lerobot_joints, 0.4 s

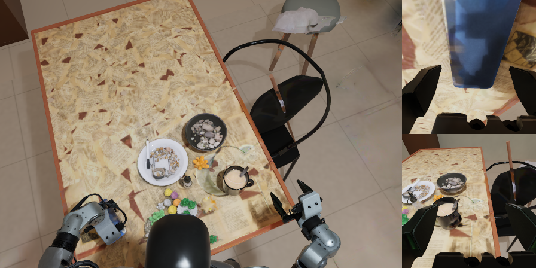R joints -7 -22 -57 -35 11 54 76, 244 -268 214, 87 40 -27, 40 -91 -6, 82. L joints -12 77 -14 -3 40 -36 -63, 204 287 38, 11 8 -99, -60 80 0, 82. Camera -2 -27 1080, 44 0 -90, -1 -100 0
{"right_j1.pos": -7.4, "right_j2.pos": -22.0, "right_j3.pos": -56.9, "right_j4.pos": -35.4, "right_j5.pos": 10.7, "right_j6.pos": 54.3, "right_j7.pos": 75.5, "right_grip.pos": 100, "left_j1.pos": -12.3, "left_j2.pos": 77.4, "left_j3.pos": -13.8, "left_j4.pos": -3.0, "left_j5.pos": 40.3, "left_j6.pos": -36.4, "left_j7.pos": -62.9, "left_grip.pos": 100}

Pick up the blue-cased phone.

{"right_j1.pos": -7.5, "right_j2.pos": -22.2, "right_j3.pos": -56.7, "right_j4.pos": -35.3, "right_j5.pos": 11.8, "right_j6.pos": 54.1, "right_j7.pos": 75.0, "right_grip.pos": 100, "left_j1.pos": -13.9, "left_j2.pos": 73.1, "left_j3.pos": -17.2, "left_j4.pos": 0.7, "left_j5.pos": 46.2, "left_j6.pos": -36.7, "left_j7.pos": -60.0, "left_grip.pos": 100}
